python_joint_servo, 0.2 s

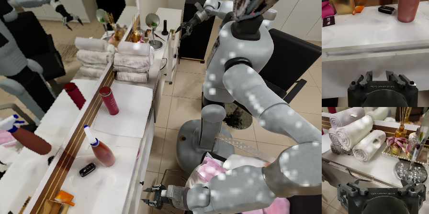R joints -144 47 110 122 53 -32 -50, 295 -445 467, 71 34 -61, 41 -91 -2, 102. L joints 20 25 75 -102 -84 -17 10, 321 606 286, 76 0 -65, -5 -100 -6, 34. Camera 225 691 1111, 10 -58 -81, -99 -17 0
right.servo_j([-2.507, 0.823, 1.917, 2.135, 0.931, -0.558, -0.867])
right.gripper.move(0.102)
left.servo_j([0.349, 0.437, 1.317, -1.772, -1.460, -0.292, 0.175])
left.gripper.move(0.034)

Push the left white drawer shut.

finish()
